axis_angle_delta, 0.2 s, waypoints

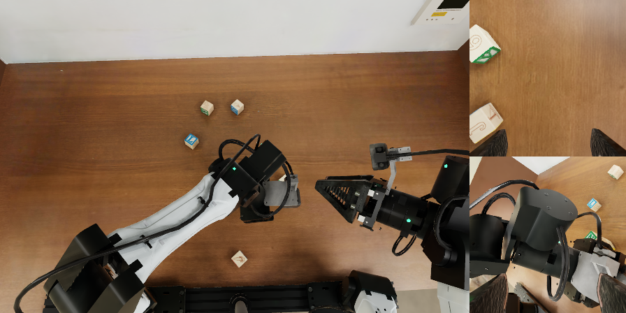R 199 -138 321, 50 79 -35, 33 -55 -77, 60. L 215 -50 106, -1 -36 -93, -100 -2 2, 59. Camera 69 30 787, 37 -2 -93, -3 -100 1

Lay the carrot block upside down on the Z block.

right position: 1.1 1.2 0.1; rotation: -0.26 0.95 -0.16 12.9; gripper: 6.0
left position: -2.8 2.1 1.2; rotation: -0.24 -0.04 -0.97 15.6; gripper: 6.0
